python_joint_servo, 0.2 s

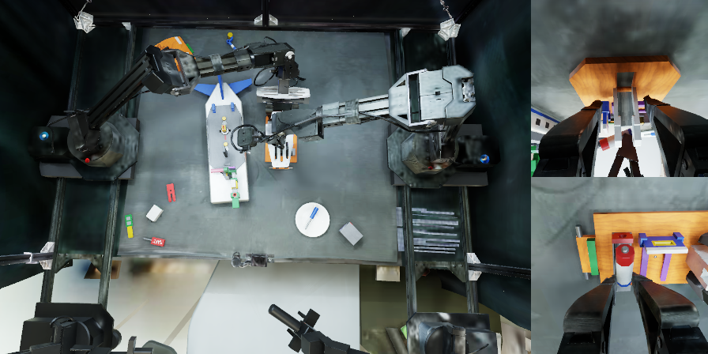R joints -1 22 9 -1 62 0, 3 -62 49, 1 -7 -100, 100 1 1, 14. L joints 22 56 -40 -31 88 -65, 88 -55 25, -56 0 -83, 1 -100 -1, 41. Camera -248 -16 963, 18 0 -98, 3 -100 0
right.servo_j([-0.014, 0.377, 0.151, -0.010, 1.088, -0.002])
right.gripper.move(0.014)
left.servo_j([0.388, 0.974, -0.694, -0.540, 1.534, -1.129])
left.gripper.move(0.041)

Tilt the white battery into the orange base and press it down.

right.gripper.move(0.000)
left.servo_j([0.381, 0.952, -0.675, -0.544, 1.525, -1.118])
